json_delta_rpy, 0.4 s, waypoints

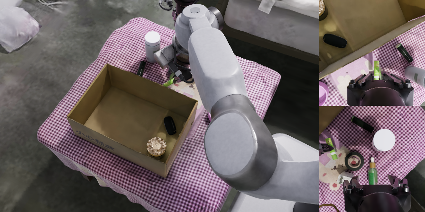R 604 -191 73, 0 0 -100, 77 -64 0, 75. L 559 -56 50, 24 -10 -97, 89 -37 26, 14. Camera 284 457 869, 27 -43 -86, -85 -53 0

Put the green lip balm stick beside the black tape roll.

{"right": {"position": {"x": 0.0, "y": 0.3, "z": -0.4}, "rotation": {"roll": 0.0, "pitch": 0.1, "yaw": 0.0}, "grip": 0.88}, "left": {"position": {"x": -1.1, "y": 1.7, "z": -22.0}, "rotation": {"roll": 0.1, "pitch": 0.6, "yaw": 1.4}, "grip": 0.00}}
